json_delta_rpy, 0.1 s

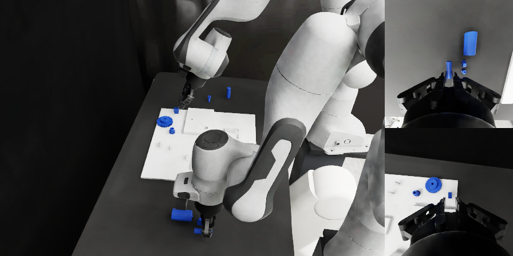R 550 -323 62, 44 5 -90, 14 -99 1, 28. L 384 236 50, 0 0 -100, 1 -100 0, 14. Camera 345 798 880, 11 -76 -64, -99 -15 0

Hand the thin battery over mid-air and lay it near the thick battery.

{"right": {"position": {"x": -0.3, "y": 0.3, "z": 0.1}, "rotation": {"roll": -0.1, "pitch": -0.1, "yaw": 0.3}}, "left": {"position": {"x": -0.3, "y": -0.3, "z": -2.7}, "grip": 0.00}}
